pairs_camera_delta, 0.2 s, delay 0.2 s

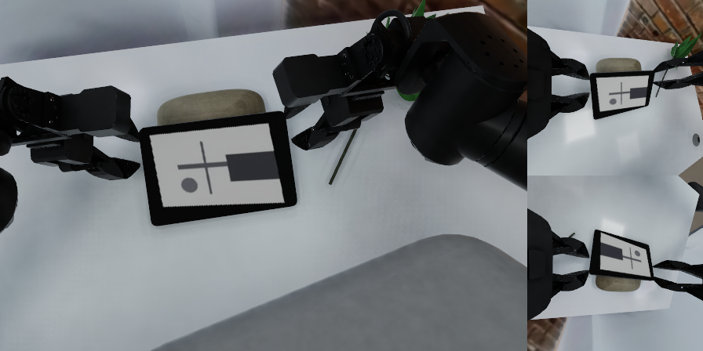R 44 -70 840, -44 26 86, -29 -95 14, 30. L -184 -34 828, 42 14 90, 0 99 -16, 31. Camera 841, 0 -29 -96

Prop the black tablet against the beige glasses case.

R: position x=-12 y=-8 z=+1 rotation rx=-2.5 ry=-0.9 rz=-0.7 | L: position x=+10 y=-11 z=+3 rotation rx=-2.2 ry=+1.6 rz=+0.7 grip=-1
